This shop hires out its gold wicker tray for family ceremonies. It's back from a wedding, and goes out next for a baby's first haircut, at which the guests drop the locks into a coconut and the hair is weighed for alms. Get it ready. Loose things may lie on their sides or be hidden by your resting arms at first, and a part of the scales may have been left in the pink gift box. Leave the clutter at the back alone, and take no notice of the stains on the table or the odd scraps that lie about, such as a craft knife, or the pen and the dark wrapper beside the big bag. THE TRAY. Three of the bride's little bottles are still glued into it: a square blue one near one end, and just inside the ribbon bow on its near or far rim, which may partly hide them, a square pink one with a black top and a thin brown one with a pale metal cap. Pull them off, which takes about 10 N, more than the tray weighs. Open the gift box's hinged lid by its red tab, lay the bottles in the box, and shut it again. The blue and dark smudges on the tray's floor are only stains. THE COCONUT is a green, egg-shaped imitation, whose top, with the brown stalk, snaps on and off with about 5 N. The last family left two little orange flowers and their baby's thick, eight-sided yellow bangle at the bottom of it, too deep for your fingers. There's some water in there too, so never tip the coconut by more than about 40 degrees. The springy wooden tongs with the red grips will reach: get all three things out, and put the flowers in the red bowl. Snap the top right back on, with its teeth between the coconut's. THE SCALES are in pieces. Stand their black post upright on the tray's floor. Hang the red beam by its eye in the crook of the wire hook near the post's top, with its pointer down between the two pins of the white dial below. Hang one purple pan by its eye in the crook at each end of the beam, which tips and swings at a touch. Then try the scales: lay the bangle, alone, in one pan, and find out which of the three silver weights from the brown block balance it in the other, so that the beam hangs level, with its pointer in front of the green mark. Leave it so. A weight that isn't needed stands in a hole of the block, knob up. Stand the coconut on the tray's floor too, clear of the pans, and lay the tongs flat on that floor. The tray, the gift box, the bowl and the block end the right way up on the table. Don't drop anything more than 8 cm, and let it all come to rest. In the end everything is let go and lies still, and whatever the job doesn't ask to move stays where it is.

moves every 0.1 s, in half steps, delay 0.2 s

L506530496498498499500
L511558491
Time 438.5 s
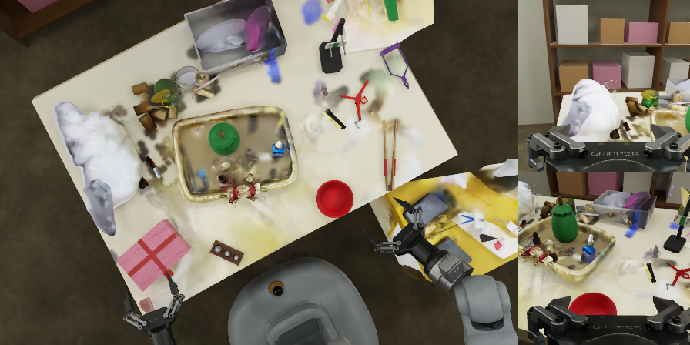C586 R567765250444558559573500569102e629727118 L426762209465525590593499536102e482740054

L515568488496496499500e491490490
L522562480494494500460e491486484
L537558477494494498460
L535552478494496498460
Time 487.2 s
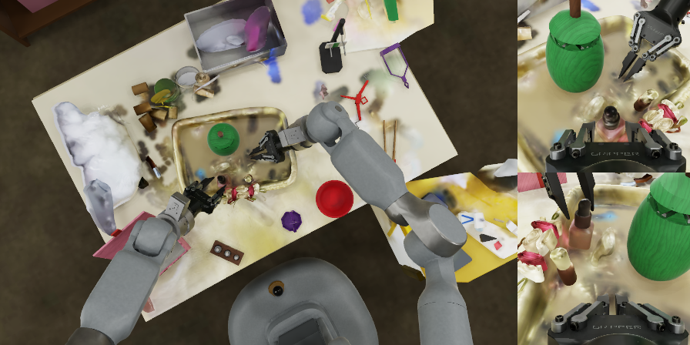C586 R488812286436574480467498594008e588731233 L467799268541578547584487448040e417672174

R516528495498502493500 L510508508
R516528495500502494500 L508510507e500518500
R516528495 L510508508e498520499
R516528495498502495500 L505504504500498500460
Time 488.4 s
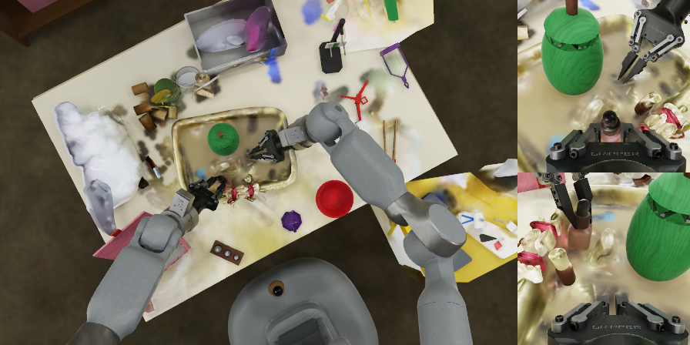C586 R488812286436574480468498595008e588731233 L469801270541578548585487448023e417676174

R519528494500500494500
R517528493500500494500
R517528493500502494500
R519528494498502493500
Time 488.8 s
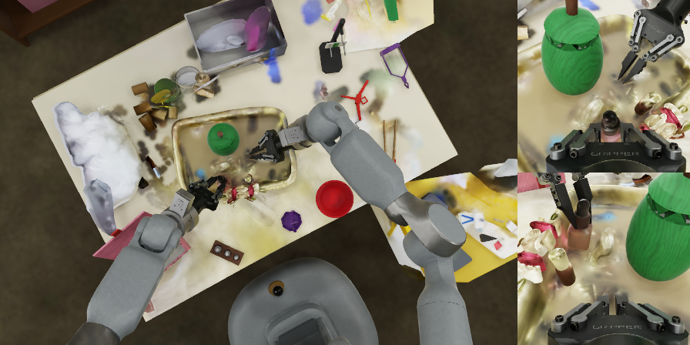C586 R488812286436574480468498595008e588731233 L469801270541578548585487448023e417676174

R519528494498500493500
R519528494498500493500
R519528494498502493500
R519528494498502493500
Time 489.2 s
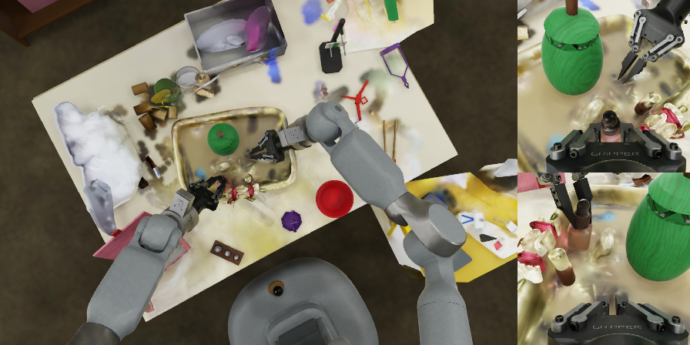C586 R488812286436574480468498595008e588731233 L469801270541578548585487448023e417676174

R519528494500500494500 L502494501
R519528494500500494500 L501488503
R519528494498502493500 L502482505
R519528494498502493500 L504478506
R519528494498502493500 L504458506
R519528494498502493500 L506448502
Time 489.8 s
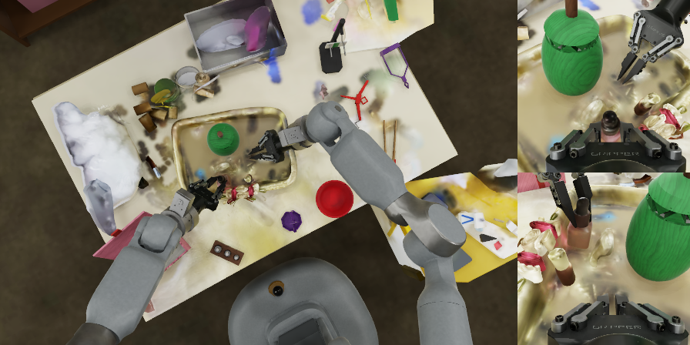C586 R488812286436574480468498595008e588731233 L469799270541578548585487448023e417673174

R519528494498500493500 L506438502e481474476
R519528494500500494500 L506436500e479476474
R519528494500502494500 L506462500
R519528494498502493500 L506486500
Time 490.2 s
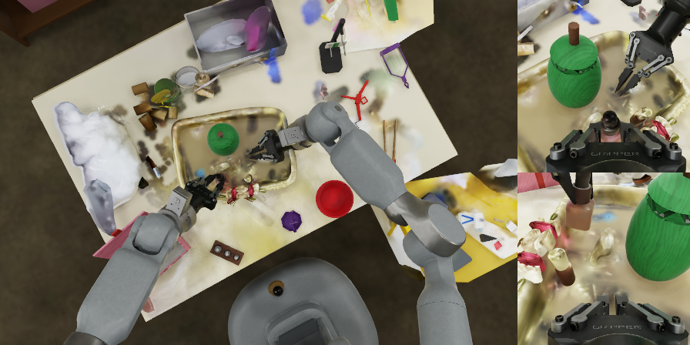C586 R488812286436574480468498595008e588731233 L469789271541578547585487449023e415669172

R519528494498500493500 L506500496
R519528494498500493500 L503500497
R519528494498502493500
R519528494498502493500
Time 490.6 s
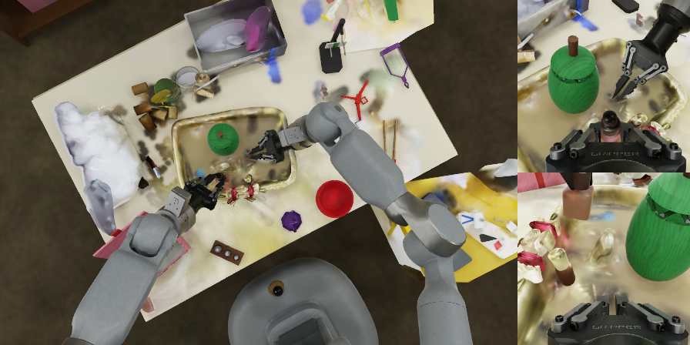C586 R487812286436574480468498595008e588731233 L470786271541578548585487448023e414667170

R519528494498502493500
R519528494500500494500
R519528494500500494500
R519528494498502493500 L479492482496510507490
R519528494498502493500 L456484462490520516490
R519528494498502493500 L458482475493512514490
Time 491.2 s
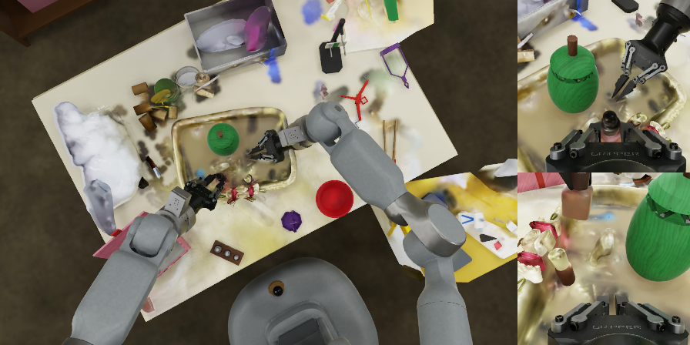C586 R487812286436574480468498595008e588731233 L469786268542579545583487446023e414665169

R519528494498500493500 L464486469491512514490
R519528494500500494500 L461490448488518517490
R519528494500502494500 L462488462493514514490e494474485
R519528494498502493500 L465490459493514514490e493476483
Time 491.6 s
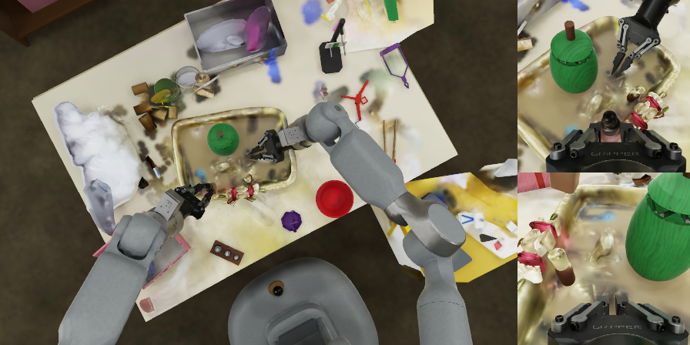C586 R487812286436574480468498595008e588731233 L460782261536587534577493437023e414658168

R519528494498500493500 L464492445489516515490
R519528494498500493500 L466490452490514516490
R519528494498502493500 L462494449490512516490
R519528494498502493500 L462498438490514518490
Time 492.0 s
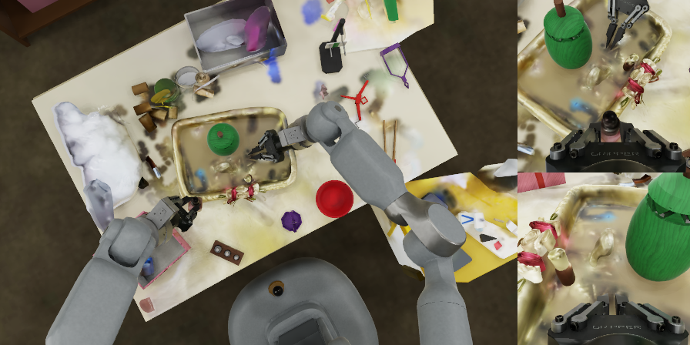C586 R487812286436574480468498595008e588731233 L452780252529592526571498430023e414651165

R519528494498502493500 L462498443490514516490
R519528494500502494500 L466500440489514515490
R519528494500500494500 L459502440488514517490
R519528494498500493500 L465504442488512517490
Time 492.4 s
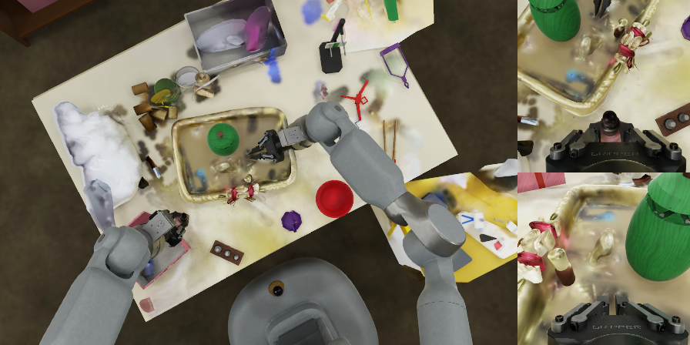C586 R487812286436574480468498595008e588731233 L444780240520597517564500423023e415645163

R519528494498502493500 L465508442487512519490
R519528494498502493500 L462512438487514519490e530468512
R519528494498500493500 L466512446488512517490e531470515
R519528494498500493500 L462518449487512519490
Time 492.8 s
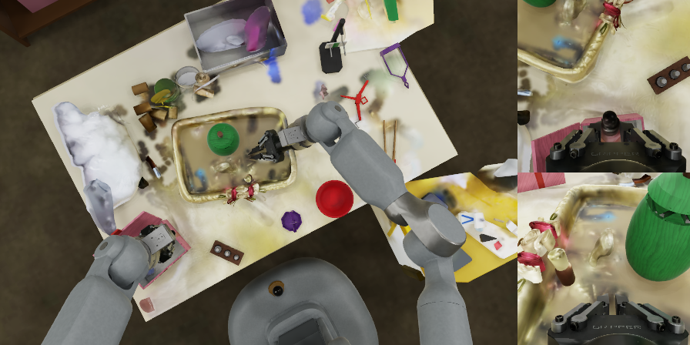C586 R487812286436574480468498595008e588731233 L436781228508599507556501417023e418640163

R519528494498502493500 L457524447485512520490
R519528494500502494500 L464522456488510517490
R519528494500502494500 L471534467489508515490
R519528494498500493500 L472544471489508515490
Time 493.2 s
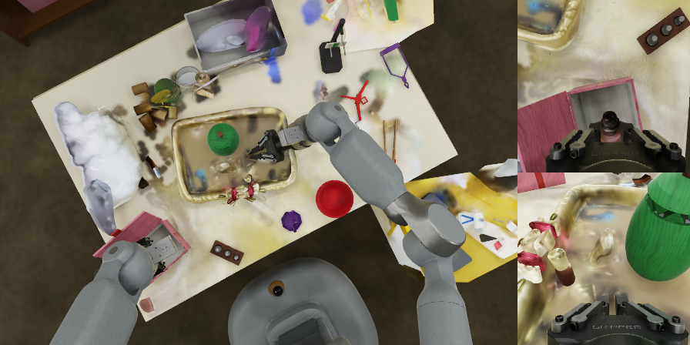C586 R487812286436574480468498595008e588731233 L428785219495600498549501413023e422637167

R519528494498500493500 L481532483493504508490
R519528494498502493500 L491530497
R519528494498502493500 L495536502e506524519
R519528494500500494500 L499538497e507524522
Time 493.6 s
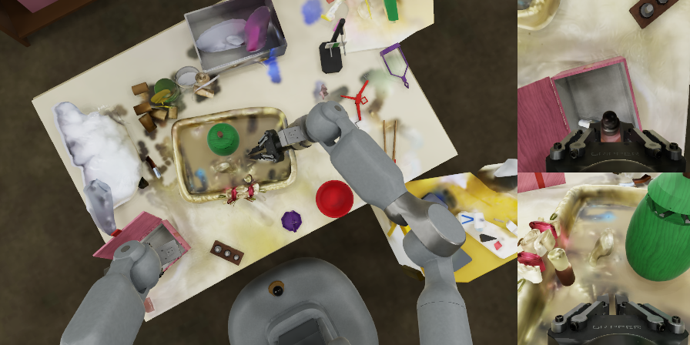C586 R487812286436574480468498595008e588731233 L424792215488599493546499411023e425640171

R519528494500500494500 L498518499
R519528494498502493500 L497514501
R519528494498502493500 L499518502
R519528494498500493500 L500520500
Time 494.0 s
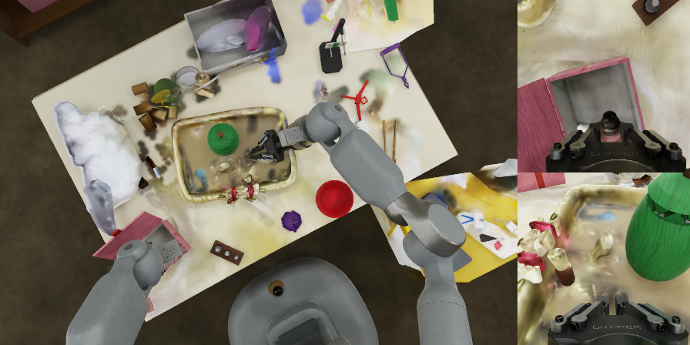C586 R487812286436574480468498595008e588731233 L424797215488599493546500411023e425644174

R519528494500500494500 L499516502
R519528494500502494500 L499514502
R519528494498502493500 L501516503
R519528494498500493500 L502516501
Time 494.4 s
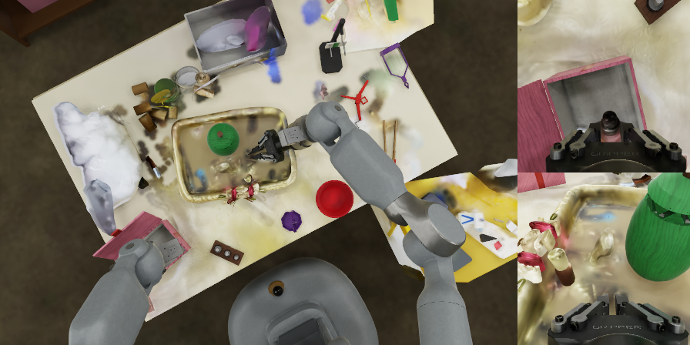C586 R487812286436574480468498595008e588731233 L424801215488599493546499411023e425647175

R519528494498500493500 L502510501
R519528494498502493500 L500504500500500500514
R519528494498502493500 L498502499499500502512
R519528494498502493500 L498502499497500501510
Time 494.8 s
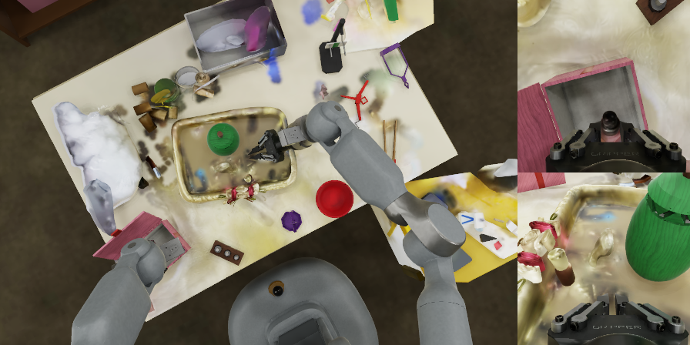C586 R487812286436574480468498595008e588731233 L424803215488599494546500411024e425648176

R519528494500500494500
R519528494500500494500
R519528494498502493500
R519528494498502493500
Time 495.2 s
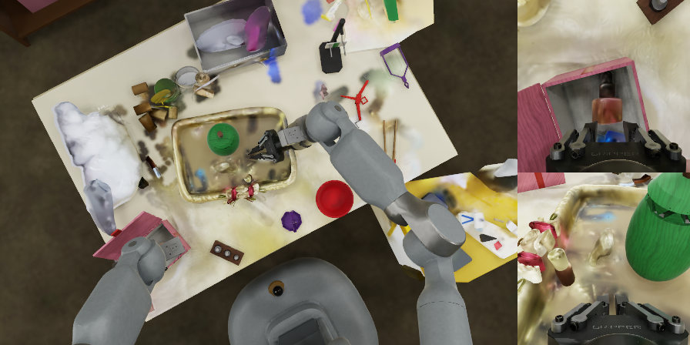C586 R487812286436574480468498595008e588731233 L424803215488599493546499411034e425649176

R519528494498502493500
R519528494498500493500
R519528494498500493500
R519528494500502494500
R520528492500502494500
R520528492498500493500
R519528494498500493500
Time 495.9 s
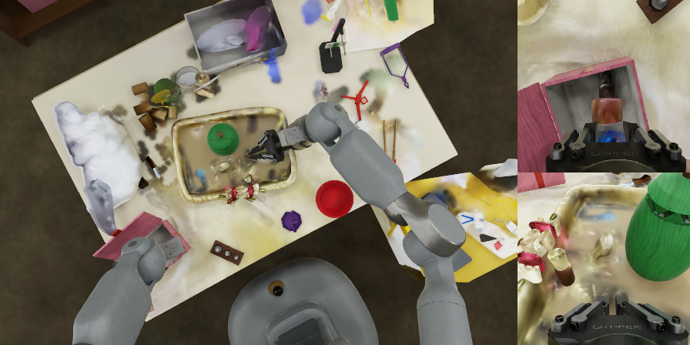C586 R487812286436574480468497595008e588731233 L424803215488599493546499411034e426649176

R519528494498500493500
R520528492498502493500
R519528494498502493500
R519528494498500493500 L501464498
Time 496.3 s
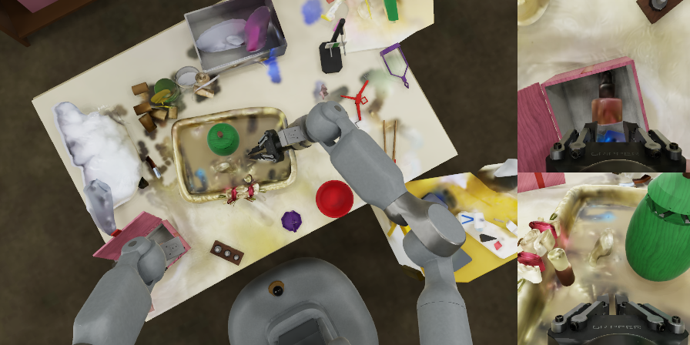C586 R487812286436574480468498595008e588731233 L424803215488599493546499411034e426648176

R520528492498500493500 L501428498
R520528492500502494500 L514432515508494496500
R519528494500502494500 L533458522511486491500
R520528492498500493500 L551480530515482486500
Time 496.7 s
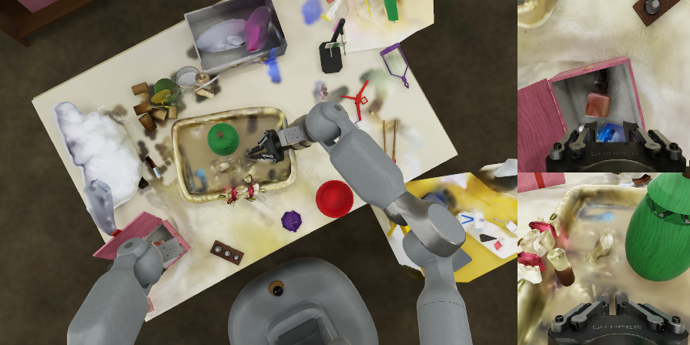C586 R487812286436574480468498595008e588731233 L425793216489599494548500412034e425642173

R520528492498500493500 L557490543518478485500
R519528494498500493500 L538498526512486489500
R519528494498500493500 L538500526510486489500
R520528492498500493500 L551500536515480486500e498504499
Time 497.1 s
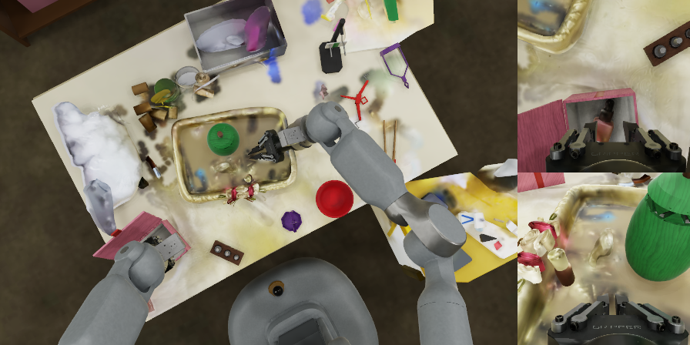C586 R487812286436574480468498595008e588731233 L435790223498600504559504419034e422641169

R520528492498500493500 L540498531511486491500e508496507
R520528492498500493500 L537498527509488492500
R519528494498502493500 L547498541515480488500
R519528494498502493500 L540498533512484489500
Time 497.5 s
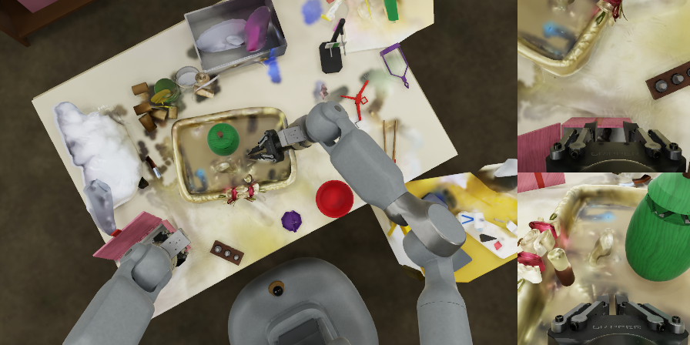C586 R487812286436574480468498595008e588731233 L443790229505599512569505428034e421642168

R520528492498500493500 L541500529510486489500e500508506
R520528492498500493500 L551498543513480487500e503512510
R520528492498500493500 L542500533511486493500
R520528492498502493500 L543500534511486491500
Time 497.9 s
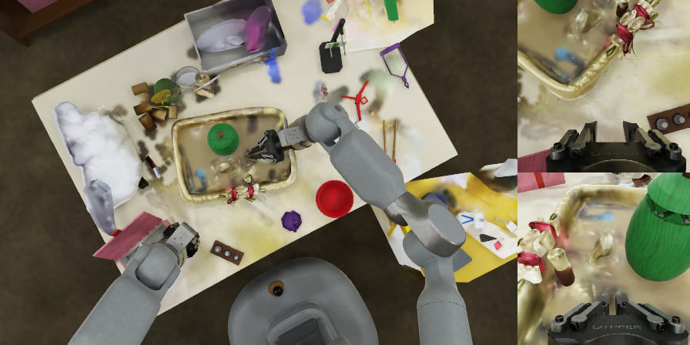C586 R487812286436574480468498595008e588731233 L453790237511597523579505439034e420645169

R519528494498502493500 L553500543513480487500
R520528492500500494500 L547500537510484491500
R520528492500500494500 L545500536511484491500
R520528492498500493500 L550500547514480490500
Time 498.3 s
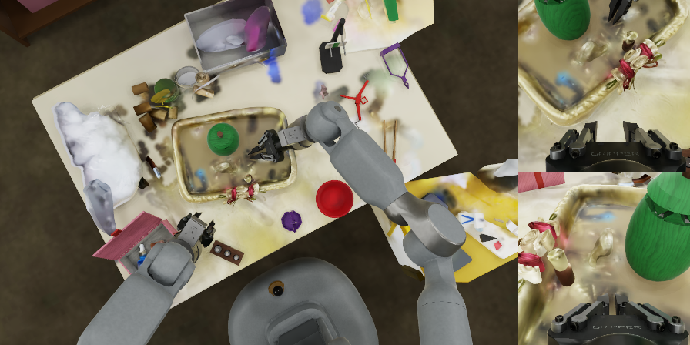C586 R487812286436574480468498595008e588731233 L462791245514594531586504449034e419650171

R520528492498500493500 L549502536510484491500
R519528494498500493500 L550502538509484492500e495544509
R520528492498500493500 L548500546513480492500e493552508
R520528492498502493500 L548502540511482491500
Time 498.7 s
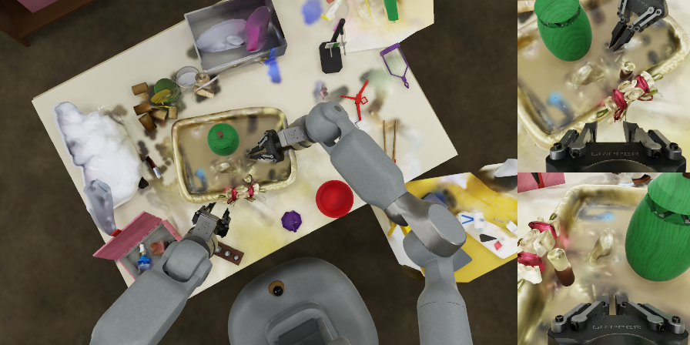C586 R487812286436574480468498595008e588731233 L470791252515590540592502460034e420655173

R520528492498502493500 L526500522506490496500
R520528492498500493500 L523498520505492498500
R520528492498500493500 L519500524505490498500e497534503
R519528494498500493500 L526502522506492496500e497538503
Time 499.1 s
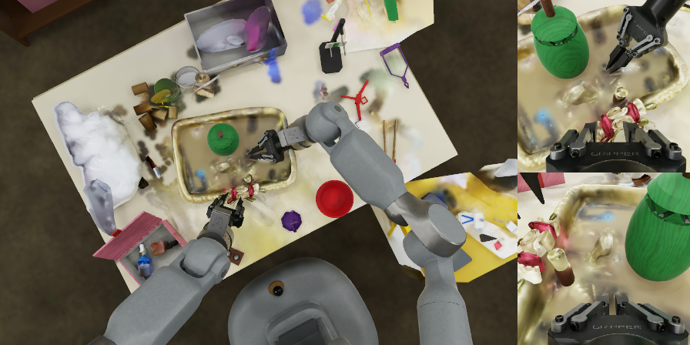C586 R487812286436574480468498595008e588731233 L478792259514587548596500471034e420664176

R520528492498500493500 L517500518505494498500
R520528492498500493500 L511498517504494499500
R520528492500500494500 L514498513503494499500
R520528492500500494500 L511498510503496499500e494524498
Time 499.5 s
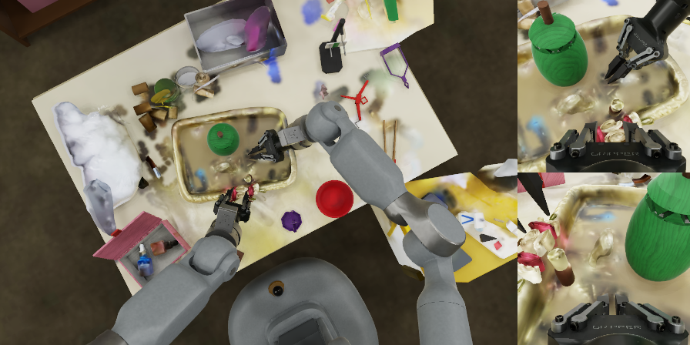C586 R487812286436574480468498595008e588731233 L482792263513585551597499476034e420669177

R520528492498500493500 L510498514503496497500e493528496
R520528492498500493500 L509500511503496497500
R519528494498502493500 L504498512503496499500
R520528492498502493500 L504498508
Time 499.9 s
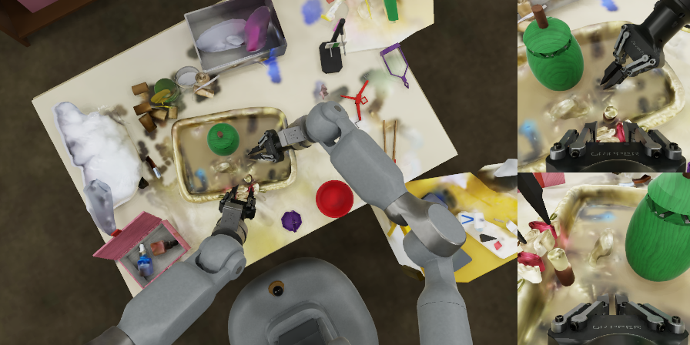C586 R487812286436574480468498595008e588731233 L485793264513584553598498479034e420672177

R520528492498500493500 L501496504
R520528492498500493500 L499496502
R520528492498500493500 L499496502
R520528492498500493500
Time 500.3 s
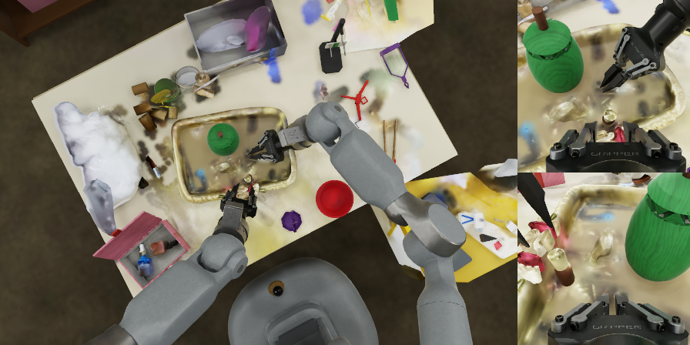C586 R487812286436574480468498595008e588731233 L485793265513584553598498480034e420673177

R520528492498500493500
R520528492498502493500
R520528492498502493500
R520528492498500493500
R520528492498500493500
R520528492498500493500
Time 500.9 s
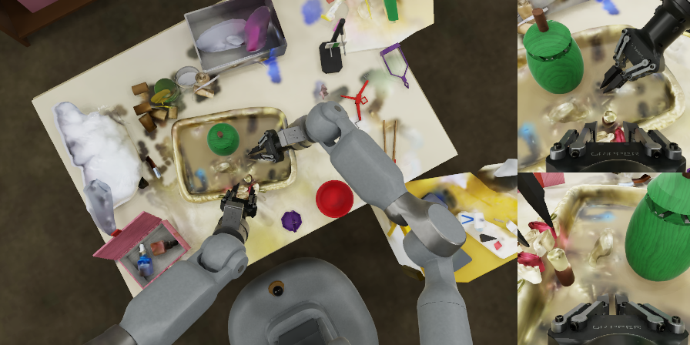C586 R487812286436574480468498595008e588731233 L485792265513583554598498480034e421674178

R520528492498500493500 L501516509
R520528492498500493500 L503528516
R520528492498500493500 L504524514
R520528492498500493500 L500520513e502532501
R520528492498500493500 L500520513e501536498
R520528492500500494500 L499520510
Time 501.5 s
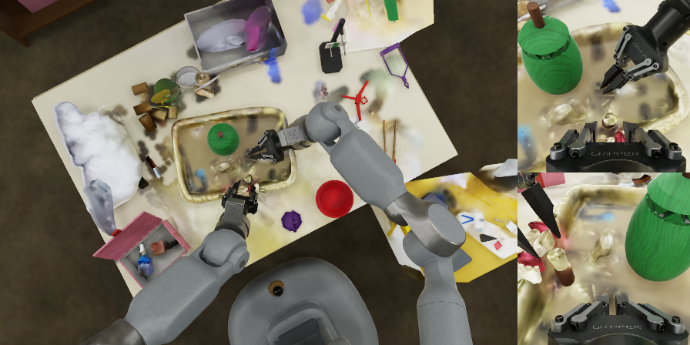C586 R487812286436574480468498595008e588731233 L486796268513583554598498479034e422677179

R520528492500502494500 L499512510
R520528492498500493500 L504510508
R520528492498500493500 L504512506
R521528494498500493500 L504514508e501530498
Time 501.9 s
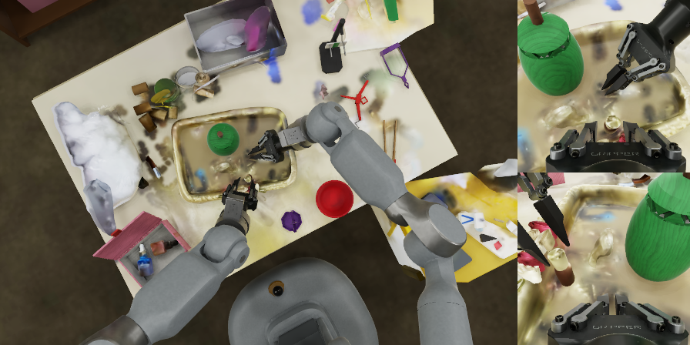C586 R487812286436574480468497595008e588731233 L486799270513583554598498480034e422681179

R520528492498500493500 L503514510e499534496
R520528492498502493500 L500510506
R520528492498502493500 L496504505501500503465
R520528492498500493500 L499502502501500503465
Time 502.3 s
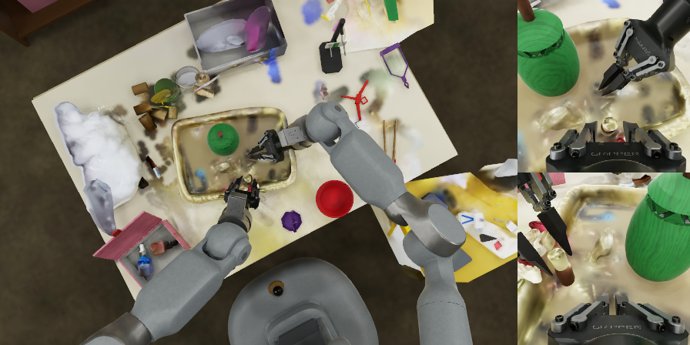C586 R487812286436574480468498595008e588731233 L487801271513583554598497480034e423685179

R520528492498500493500 L503502499500500500476
R520528492498500493500 L498502499500500500482
R520528492498500493500 L498502499500500500482
R520528492498500493500 L498502499500500500482
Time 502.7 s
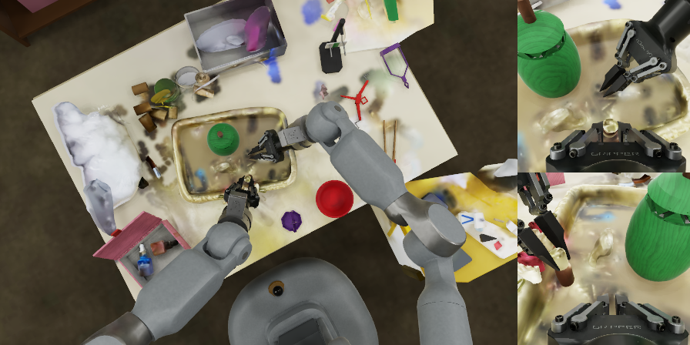C586 R487812286436574480468498595008e588731233 L487801271513583554598498480018e423685179

R520528492498500493500
R520528492498500493500
R520528492498502493500
R520528492498502493500
R520528492498500493500
R520528492498500493500
R520528492498500493500
R520528492498500493500
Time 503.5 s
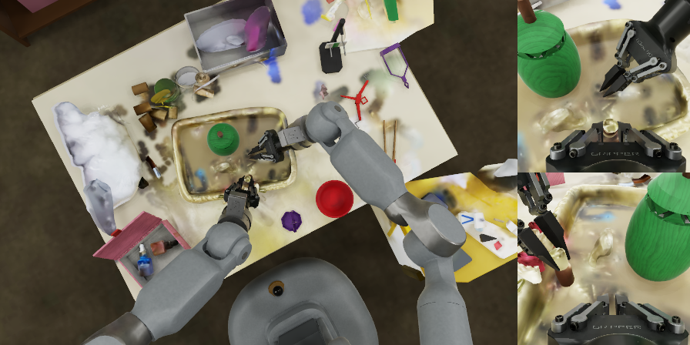C586 R487812286436574480468498595008e588731233 L487801271513583554598498480018e423685179

R520528492498500493500 L499494502
R520528492498500493500 L501486504
R520528492498500493500 L500478506
R521528494498502493500 L501470509
R521528494498502493500 L502448507e484492486
R521528494498500493500 L504434499e477488481
R521528494498500493500 L510454501
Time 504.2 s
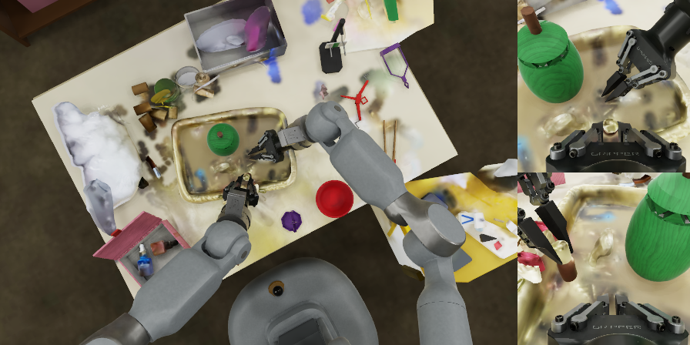C586 R487812286436574480468498595008e588731233 L486796272512584554598499480018e422683178

R521528494498502493500 L510482501
R521528494500502494500 L506500496
R521528494500502494500 L505500498
R521528494498502493500 L505500498
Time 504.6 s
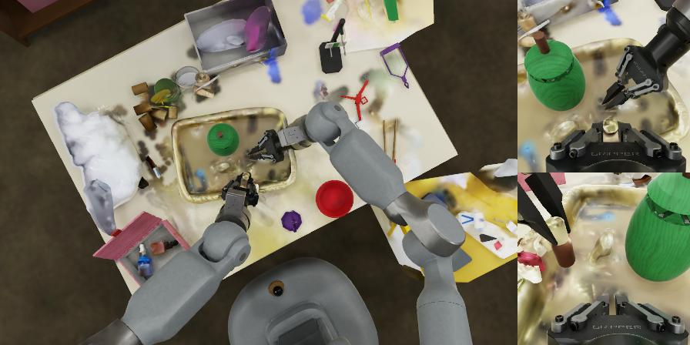C586 R487812286436574480468498595008e588731233 L486790272512583554598499480018e419682176

R521528494498502493500 L505500498
R521528494498502493500 L504500499
R521528494498500493500 L504500499
R521528494498500493500 L504500499
R521528494498502493500 L504498499
R521528494498502493500 L504498499
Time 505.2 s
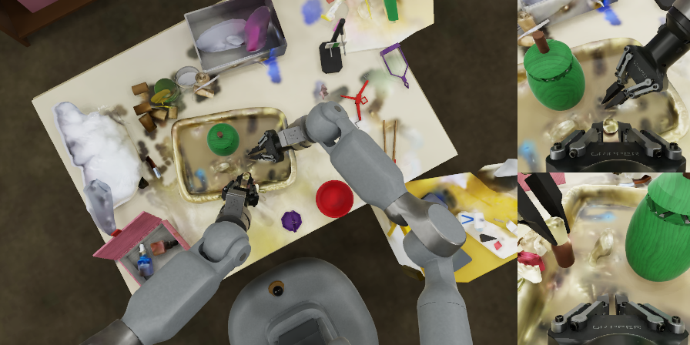C586 R487812286436574480467498595008e588731233 L486790272512583554598499480018e419681176

R521528494498502493500
R521528494498502493500
R517520493498502493500 L489472496496510501490
R515512493498502493500 L475446492493522502490
R511506491 L460436499495520502490
R510484491 L448448478490524505490
